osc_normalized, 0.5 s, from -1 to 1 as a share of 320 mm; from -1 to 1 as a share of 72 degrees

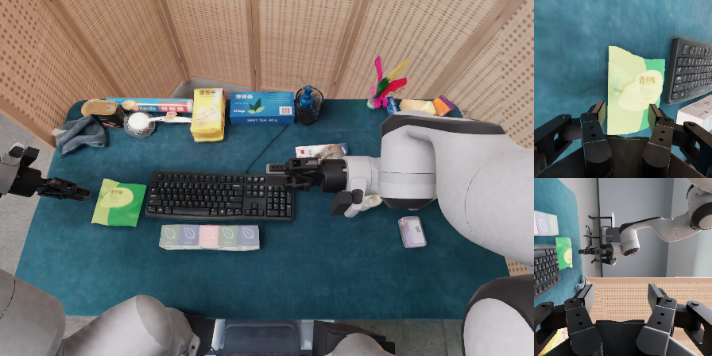R 376 13 267, -11 99 0, 0 0 100, 60. L 335 563 69, 6 -65 -76, 5 -76 65, 50. Camera 128 -7 856, 38 5 -92, 12 -99 -1

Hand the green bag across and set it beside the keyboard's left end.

[0.000, 0.000, 0.000, 0.000, 0.000, 0.000, -0.41, -0.006, 0.081, 0.221, 0.000, 0.000, 0.000, -0.18]
